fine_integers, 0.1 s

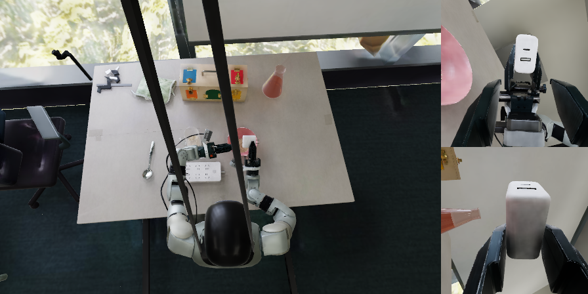R 354 -108 165, 90 1 44, -44 -2 90, 27. L 340 -23 159, 18 -98 3, -40 -4 92, 49. Camera 40 33 1037, 32 -2 -95, 0 -100 1
35365,-10755,16519,8763,8689,14156,2718,34016,-2333,15888,15471,-1794,4707,4917

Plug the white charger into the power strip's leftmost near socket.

34607,-10075,17182,8200,8086,14451,1231,34188,-2493,16883,15313,-2005,4804,4884
